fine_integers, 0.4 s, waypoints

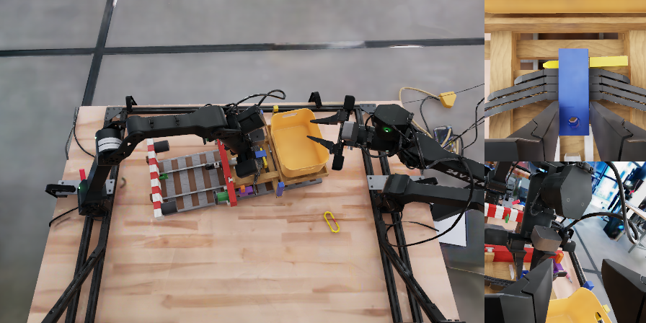R 115 -187 291, 29 94 -18, 89 -20 41, 35. L 130 -27 118, 7 -38 -92, -98 -20 1, 22. Camera -315 -10 1017, 43 1 -90, -1 -100 -1
11479,-18680,29143,-13712,-15595,-15877,3494,13008,-2684,11760,22063,-18066,4351,2157

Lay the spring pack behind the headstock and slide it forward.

11472,-18668,29153,-13711,-15593,-15878,3594,13000,-2655,11006,22099,-18054,4303,0
